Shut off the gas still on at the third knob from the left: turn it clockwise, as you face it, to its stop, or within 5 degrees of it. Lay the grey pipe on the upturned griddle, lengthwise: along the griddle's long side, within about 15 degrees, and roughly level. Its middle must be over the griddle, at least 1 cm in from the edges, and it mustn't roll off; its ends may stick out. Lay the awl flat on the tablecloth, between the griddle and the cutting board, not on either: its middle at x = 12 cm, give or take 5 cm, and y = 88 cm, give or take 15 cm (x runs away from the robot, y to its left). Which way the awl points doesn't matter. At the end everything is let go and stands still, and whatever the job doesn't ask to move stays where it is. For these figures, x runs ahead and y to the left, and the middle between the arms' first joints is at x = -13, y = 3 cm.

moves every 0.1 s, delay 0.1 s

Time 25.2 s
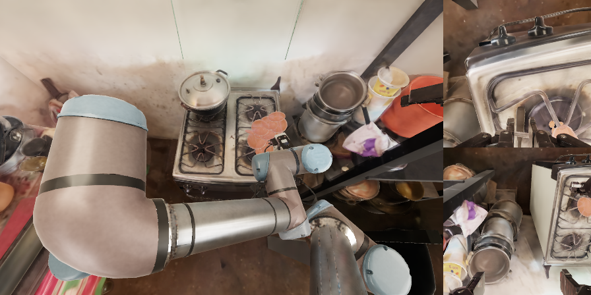C565 R615586319501588548400499502088 L554680319495594534402488518020

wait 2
L499506502501500500500
L498514504503501500500
L497521507504501500500
L496527509504501500500
L497529511503501500500
L497530512
L497526512
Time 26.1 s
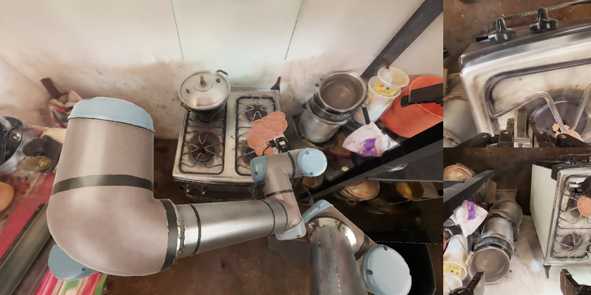C565 R615586319501588548400499502088 L554686321496593538403488519020

L497523511
L498518509
L498515507
L498510505
L498507503
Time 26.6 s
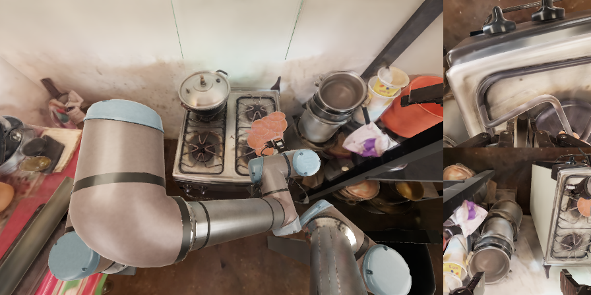C565 R615586319501588548400499502088 L553692324496592538403488519020

L499504502
L499503501
L499502501
L499502501
hold
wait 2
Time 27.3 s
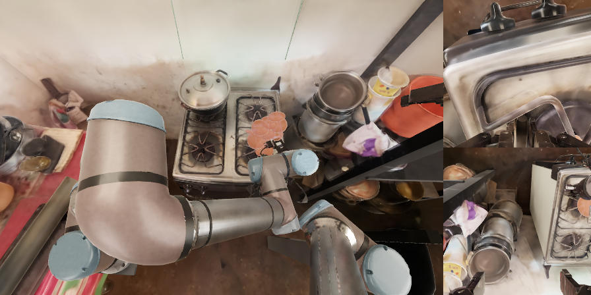C565 R615586319501588548400499502088 L553693324496592538403488519020

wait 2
L500500500500500500494
L500500500500500500494
L500500500500500500480
L500499500500500500480
L500499500500500500483
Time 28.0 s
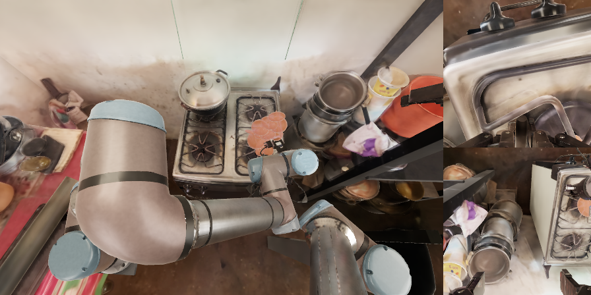C565 R615586319501588548400499502088 L553693324496592538403488519015

L500499500500500500485
L500499499500500500486
L500499499500500500486
L499497497496499499490
L498495495493498498490
L497492492489498496490
L496489490486497494490
L495484487481495486490
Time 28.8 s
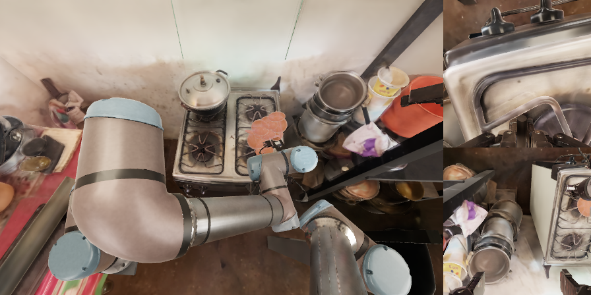C565 R615586319501588548400499502088 L552692323497595532402491518014

L494481484478492480490
L494480484477490477490
L495480485477487476490
L497481487480488482490
L498483489482490487490
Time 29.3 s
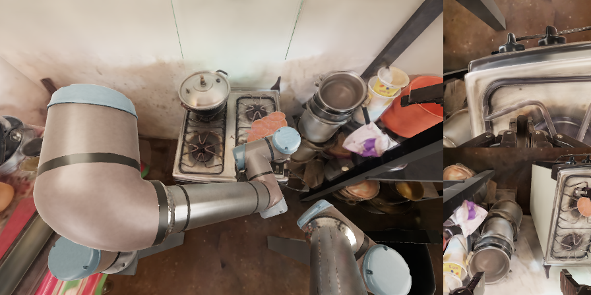C565 R615586319501588548400499502088 L551687319515598510401514508014

L499485489485493494490
L500487490487496499490
L501488490489499503490
L502488490491501505490
L502488489492502507490
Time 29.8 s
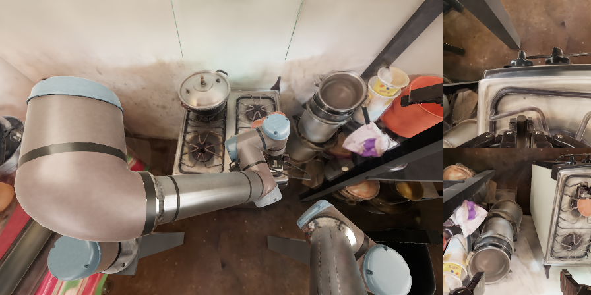C565 R615586319501588548400499502088 L550684315518598497402518500014

L502489488493503508490
L502489486493503509490
L501489484494502509490
L501486480494500510490
L500484477493498510490
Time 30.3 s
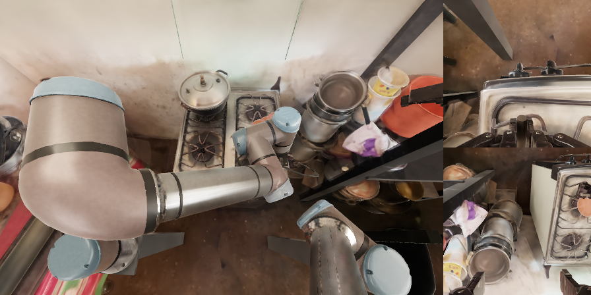C565 R615586319501588548400499502088 L551680311509599489400509502014

L498482474492495509490
L497481472491492508490
L497485478493493506490
L499488485495494503490
L500492491497496502490
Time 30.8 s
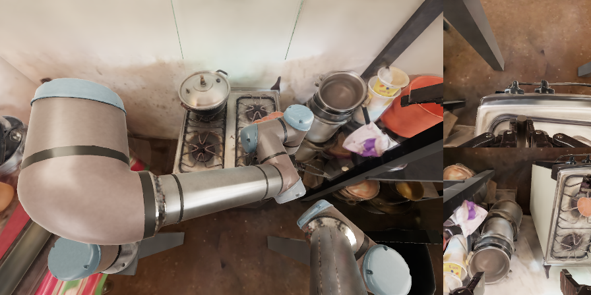C565 R615586319501588548400499502088 L550676304501598482400500496014

L501495495
L501496498
L501497499
L501498499
hold
